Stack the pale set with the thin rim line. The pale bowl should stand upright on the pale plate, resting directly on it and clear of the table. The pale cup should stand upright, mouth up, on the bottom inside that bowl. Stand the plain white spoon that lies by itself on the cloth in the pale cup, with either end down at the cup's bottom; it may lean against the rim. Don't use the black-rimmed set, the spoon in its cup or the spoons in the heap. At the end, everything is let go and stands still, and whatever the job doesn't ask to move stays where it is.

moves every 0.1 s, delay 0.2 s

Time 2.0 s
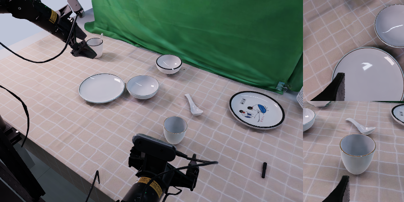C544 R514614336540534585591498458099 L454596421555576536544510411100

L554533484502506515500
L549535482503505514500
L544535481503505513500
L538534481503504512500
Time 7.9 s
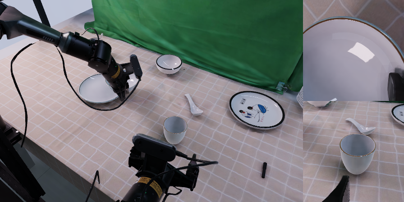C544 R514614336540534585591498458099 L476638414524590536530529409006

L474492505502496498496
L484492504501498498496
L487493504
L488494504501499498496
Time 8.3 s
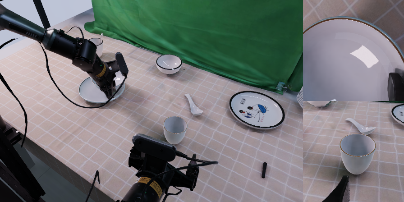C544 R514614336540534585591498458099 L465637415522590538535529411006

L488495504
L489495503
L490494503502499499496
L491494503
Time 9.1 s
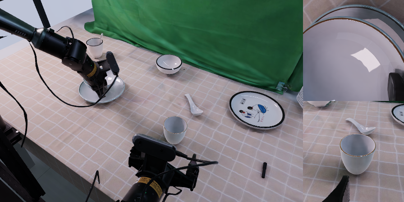C544 R514614336540534585591498458099 L458637416522590539538529412006

L498494502
L499494502
L499495502
L499495502
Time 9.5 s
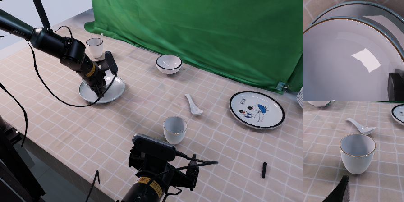C544 R514614336540534585591498458099 L457637416522590539539529412006

L499496502
L500497501
hold
hold
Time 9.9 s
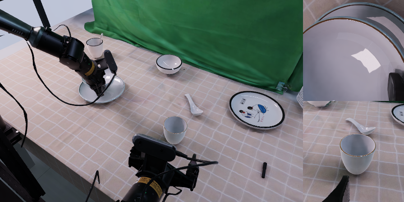C544 R514614336540534585591498458099 L457636417522589539539529413006

hold
L501507502
L502512503
L502516503
L502517503
L501516502
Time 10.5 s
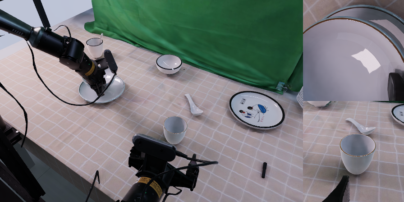C544 R514614336540534585591498458099 L457636418523589540539529413006

L501515501
L500514500
L500515500
L500515500
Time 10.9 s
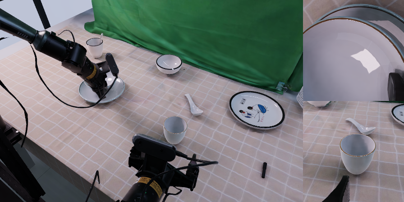C544 R514614336540534585591498458099 L458640418524588540539529413006

L499512500
L499509500
L499506500
L499506500
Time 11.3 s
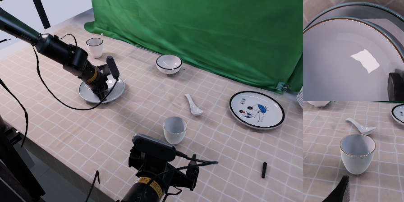C544 R514614336540534585591498458099 L458643418524588540539529413006

L499506500
L499506500
L499504500
L499503500
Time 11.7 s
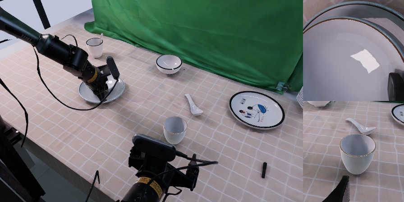C544 R514614336540534585591498458099 L458643418523589540539529413006

L499503500
L499503500
L499503500
L499502500
L499502500
L499502500
L499502500
L499502500
L499502500
L499502499
L499502500500500500526
L499502500500500500526
L500500499500500500518
L501496499
L501496499
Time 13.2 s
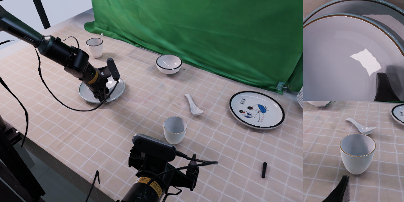C544 R514614336540534585591498458099 L458645419522589540539529413029

L501496499
L501496499
L498486496
L496477493501499500500
L493466486
L490460482
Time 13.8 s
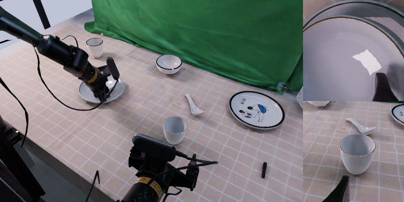C544 R514614336540534585591498458099 L458643419524588540539529413030

L492460481500500500540
L493464482499501500540
L496478488499501500540
L498489493499501500535
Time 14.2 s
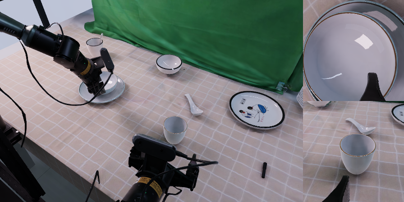C544 R514614336540534585591498458099 L455631414523588541540530413054

L500495497499500500523
L501497497499500500508
L502497497
L502497498
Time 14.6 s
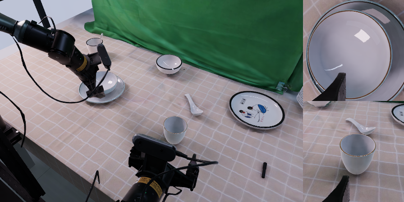C544 R514614336540534585591498458099 L454628412523588541539530413098

L501497498
L501498499
hold
hold
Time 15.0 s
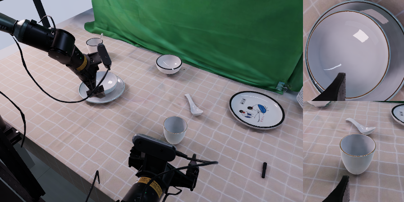C544 R514614336540534585591498458099 L454627412523589540539529413098

hold
hold
L503500499
L513498495499502499500
L527496489497504498500
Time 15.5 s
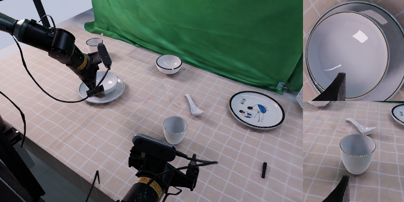C544 R514614336540534585591498458099 L455627411523589540539529413098

L541495482495507498500
L551495475493510498500
L559495468492512497500
L564495461491514496500
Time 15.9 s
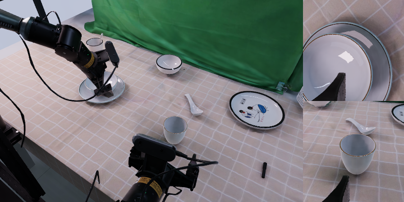C544 R514614336540534585591498458099 L465624408529589536536525410098

L566495455490515496500
L566495451490516495500
L561495448490517495500
L554496448491517495500
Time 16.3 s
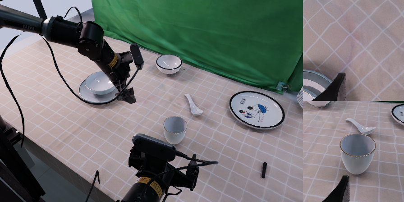C544 R514614336540534585591498458099 L487620395539590522523514404098

L546497451492516495500
L537499457493514496500
L528500466494512497500
L518502478496508498500
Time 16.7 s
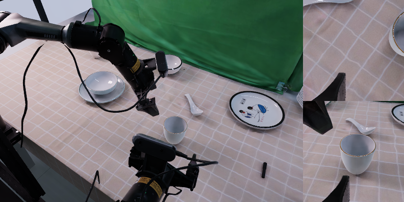C544 R514614336540534585591498458099 L506618378548588505505503400098

L509504489498504499500
L504505496
L502505499
L502505500
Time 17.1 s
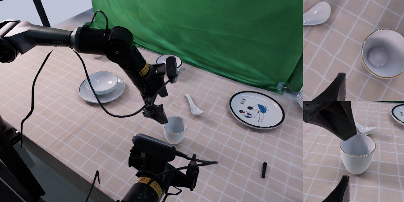C544 R514614336540534585591498458099 L511617371550587497496499400098

L502505500
L502505499
L502504499
L502502500
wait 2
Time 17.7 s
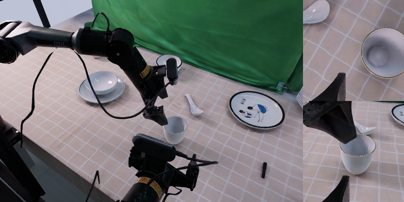C544 R514614336540534585591498458099 L511618371549587497496499400098

hold
hold
hold
L507512498
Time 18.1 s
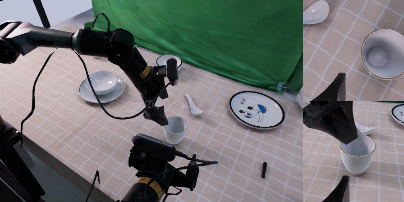C544 R514614336540534585591498458099 L512618371550587497496498400098

L514524497
L517532496
L516532496
L514526497500501500500
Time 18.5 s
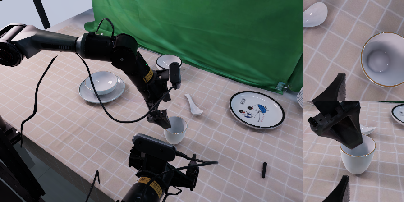C544 R514614336540534585591498458099 L514623370550587497496498400098

L512519498
L509512498
L507509499
L506508499
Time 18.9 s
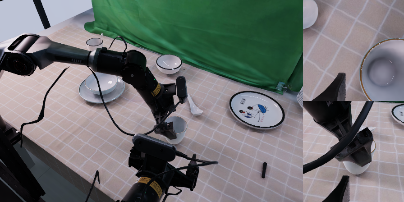C544 R514614336540534585591498458099 L518632369549587496496498400098

L506507499
L505507500
L505507500
L505507500
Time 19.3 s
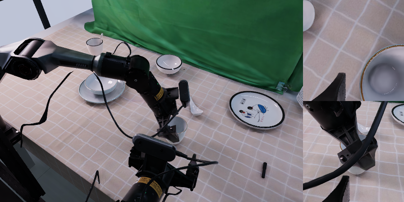C544 R514614336540534585591498458099 L520635369549587496496498400098

L504506500
L502503500
hold
hold
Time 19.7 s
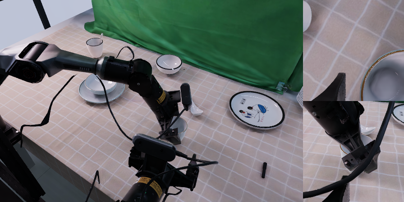C544 R514614336540534585591498458099 L522638369549587496496498400098

hold
L501499500500500500460
L501499500501500500460
L500500500501500500475
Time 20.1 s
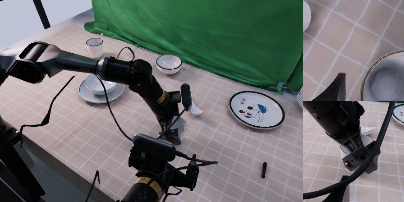C544 R514614336540534585591498458099 L522638369549587496496498400091

L499501500500500500489
L499501500500500500488
L498501500501500501488
L492490506500498501490
L485479512500497501490
L476475521500494500490
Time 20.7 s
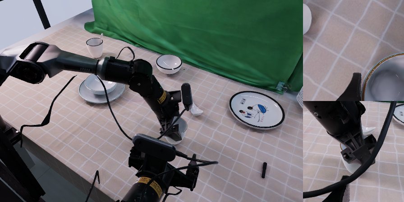C544 R514614336540534585591498458099 L522638369550587496496498400071

L472471528500492499490
L474472532500490498490
L474477535500490497490
L473482536500490497490
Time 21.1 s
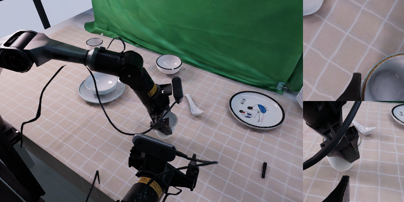C544 R514614336540534585591498458099 L514633373547588498500498400071

L471485536500490497490
L481488528500492497490
L481488527500492497490
L477487529500491497490
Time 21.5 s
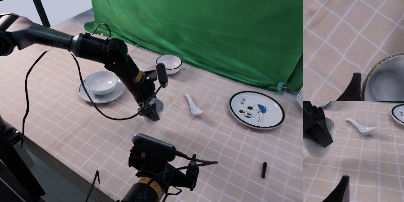C544 R514614336540534585591498458099 L504629383547588503509498400071

L472487533500490497490
L480488528500492497490
L480488528501492497490
L477488529501491497490
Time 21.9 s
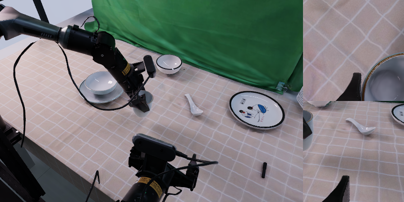C544 R514614336540534585591498458099 L495628391547588506518498402071

L471488533501490497490
L479489528501492497490
L479489528500492498490
L476489529500492498490
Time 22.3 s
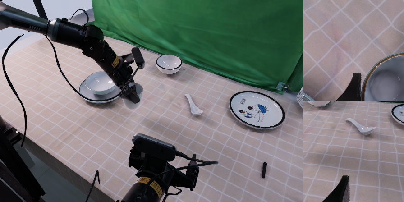C544 R514614336540534585591498458099 L487626399546588511526498403071

L470488533500491498490
L478490525501493497490
L478490525501493497490
L476490527500492497490
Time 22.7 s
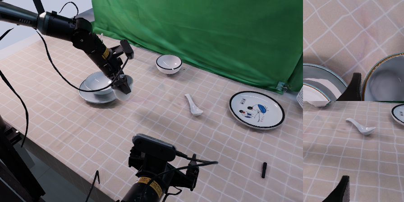C544 R514614336540534585591498458099 L478624408545588515534499406071

L471490531500491498490
L478491525500493498490
L477493524500493498490
L476494525500493498490
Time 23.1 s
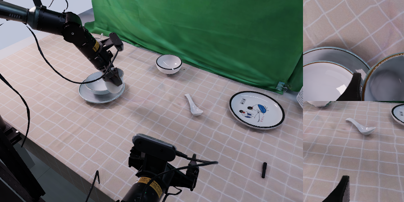C544 R514614336540534585591498458099 L470623416544588519542499409071

L475495526500492498490
L479494523501493498490
L487494516501495498490
L489495513501496498490
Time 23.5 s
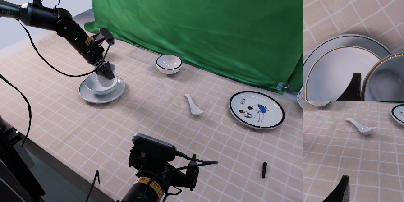C544 R514614336540534585591498458099 L462622423542588522548498412071

L490496512501496498490
L490496512501496498490
L492496511500497497490
L493495510500497497490
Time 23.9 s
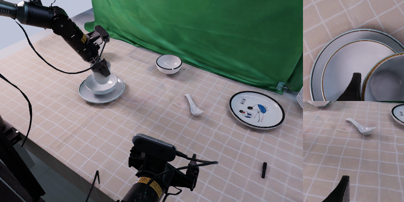C544 R514614336540534585591498458099 L457622426541588524552499414071

L493495510500497498490
L494495509501497498490
L493496509501497498490
L495496507
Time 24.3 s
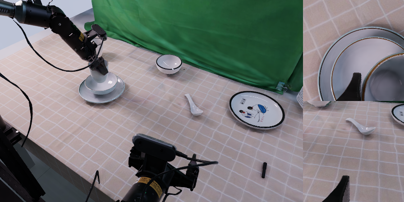C544 R514614336540534585591498458099 L455622429541588524554498416071

L497496506
L499495504
L500495503
L500495503
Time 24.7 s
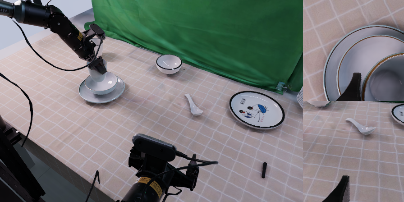C544 R514614336540534585591498458099 L454622430540588525555499416071

L500495503
L500496503
L500498502
hold
hold
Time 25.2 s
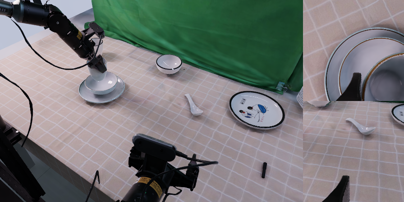C544 R514614336540534585591498458099 L454621431542587526556498417071

hold
L501511501
L502520501
L502519502
L502521501
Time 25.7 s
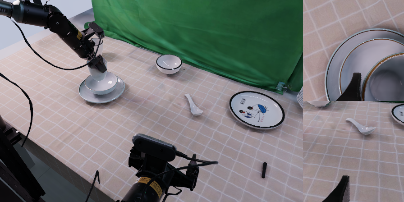C544 R514614336540534585591498458099 L454622431542587526556498417071

L502521501
L502521501
L502519501
L501516500
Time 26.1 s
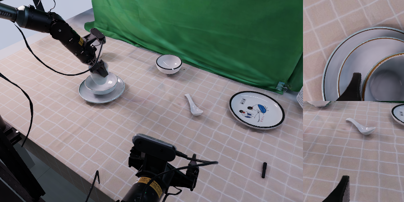C544 R514614336540534585591498458099 L454627431543586527556498417071

L501515500
L500514499
L500515499
L500514499
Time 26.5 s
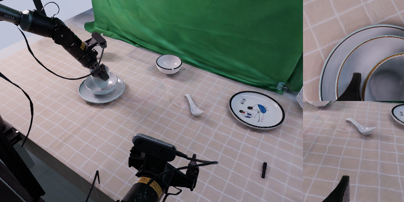C544 R514614336540534585591498458099 L455631432543586527556498417071

L500511499
L500509499
L500507499
L500506499
